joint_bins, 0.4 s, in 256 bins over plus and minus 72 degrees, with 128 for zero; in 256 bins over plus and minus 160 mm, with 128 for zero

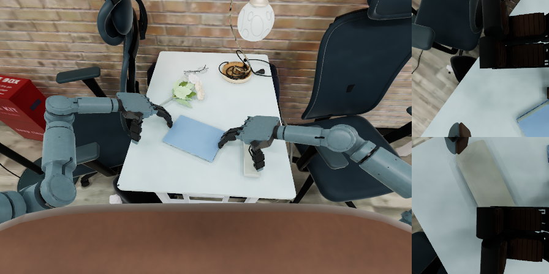R joints 132 -73 38 70 -104 32 -40, 393 -152 37, -32 -25 -91, -78 -47 40, 144, tips -79 -42 124, -124 -201 94, -100 -217 86, -14 -81 61, 5 -92 53. L joints -118 -95 -119 65 -42 -80 -93, 500 226 38, -34 31 -89, 76 -47 -45, 141, tips -82 47 121, -112 199 97, -91 220 84, -12 82 61, 8 92 53. Torso joints 82. Base. Head 0 56. Camera 61 -2 640, 57 0 -83, 0 -100 0

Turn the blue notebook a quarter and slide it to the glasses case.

121 134 126 147 112 128 146 254 128 128 128 128 128 128 128 128 128 128 128 128 128 128 128 119 128 131 111 131 132 133 254 128 128 128 127 130 126 128 128 128 128 128 128 128 128 128 128 128 128 128 128 128
